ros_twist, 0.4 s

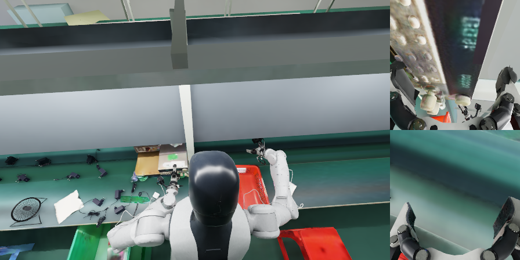R 555 -443 158, 74 31 -60, 38 -93 -2, 120. L 412 185 154, 99 -12 -12, 12 -1 99, 117. Camera -90 42 1258, 62 -2 -79, -6 -100 -3

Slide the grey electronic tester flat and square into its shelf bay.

right_twist: {linear: {x: 0.000, y: 0.000, z: 0.000}, angular: {x: 0.00, y: 0.00, z: 0.00}}
right_gripper: {position: 0.120}
left_twist: {linear: {x: 0.005, y: -0.002, z: -0.001}, angular: {x: -0.02, y: -0.05, z: -0.01}}
left_gripper: {position: 0.115}
